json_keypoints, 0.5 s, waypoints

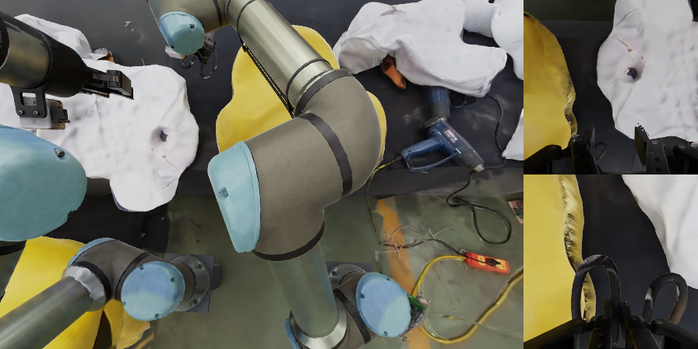R 668 229 235, 30 -4 -95, 18 98 2, 11. L 374 315 406, 47 1 -88, 0 100 1, 45. Camera 73 2 750, 36 3 -93, 5 -100 -2
{"right": {"points": [631.6, 234.2, 349.4, 665.4, 214.3, 234.9, 670.9, 244.7, 235.4]}, "left": {"points": [317.2, 313.9, 512.2, 373.7, 347.8, 406.7, 373.7, 282.6, 405.9]}}

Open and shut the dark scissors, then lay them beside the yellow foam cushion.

{"right": {"points": [695.8, 240.6, 187.8, 695.7, 232.1, 67.7, 704.3, 250.6, 68.1]}, "left": {"points": [317.3, 314.1, 512.3, 373.7, 347.5, 406.7, 373.7, 282.9, 406.0]}}
